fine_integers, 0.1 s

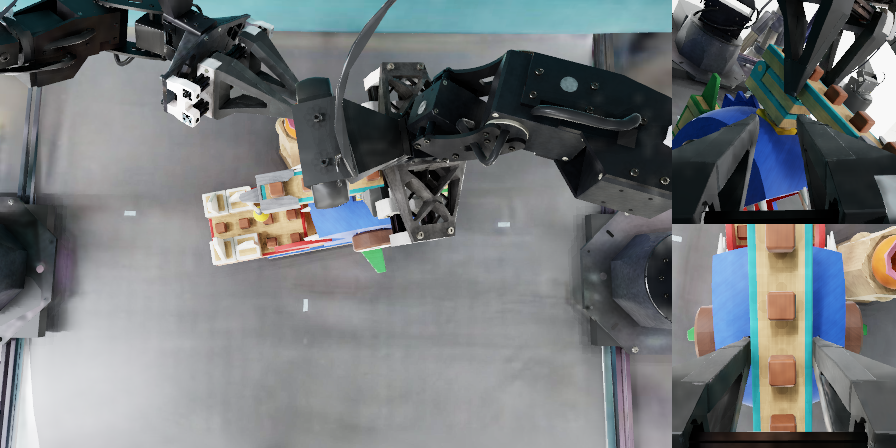R 96 -57 238, -2 37 -93, 98 18 4, 31. L 176 29 235, -45 -89 5, -74 40 54, 20. Camera -13 -23 721, 12 0 -99, 2 -100 0
9610,-5680,23801,-18245,-21973,-3935,3102,17587,2933,23458,11438,-10235,4260,2010

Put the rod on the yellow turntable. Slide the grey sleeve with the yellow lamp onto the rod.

9709,-5440,24009,-18235,-21927,-4092,0,17586,2934,23454,11435,-10239,4252,1896
